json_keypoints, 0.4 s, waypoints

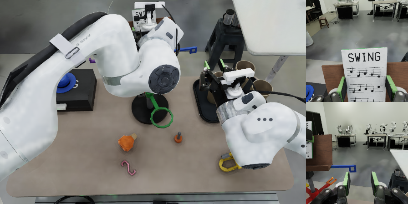R 502 -207 418, 99 15 0, 15 -99 -1, 45. L 607 12 476, 92 13 -37, 14 -99 1, 74. Camera -1 -8 982, 54 0 -84, -2 -100 -1
{"right": {"points": [383.2, -224.6, 417.6, 497.0, -174.6, 417.7, 506.7, -239.0, 417.4]}, "left": {"points": [496.8, -2.9, 520.3, 613.8, -34.0, 476.3, 600.7, 58.8, 475.7]}}

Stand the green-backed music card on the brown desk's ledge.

{"right": {"points": [383.1, -224.6, 418.1, 496.9, -174.7, 417.9, 506.6, -238.9, 417.6]}, "left": {"points": [500.2, -2.8, 509.8, 614.4, -15.4, 465.9, 607.4, 37.7, 465.1]}}
